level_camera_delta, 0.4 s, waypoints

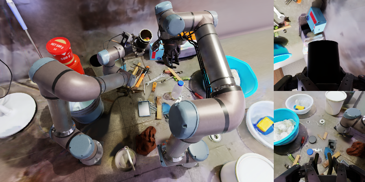R 224 673 571, 33 90 -29, -66 0 -76, 53. L 53 700 775, 76 17 62, -52 -41 75, 78. Camera 1061, 2 86 50, 100 -2 0

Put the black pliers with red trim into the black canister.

R469395463499548499460 L554505465558517536459
